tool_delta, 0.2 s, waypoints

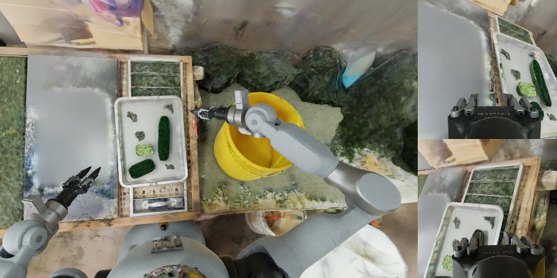R 104 787 432, -61 68 41, 77 39 50, 45. L -274 920 205, 35 46 82, 88 -46 -12, 45. Camera 1106, 18 91 36, 98 -19 0

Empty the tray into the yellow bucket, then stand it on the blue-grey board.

R509515559494498521500 L474527523496503486499
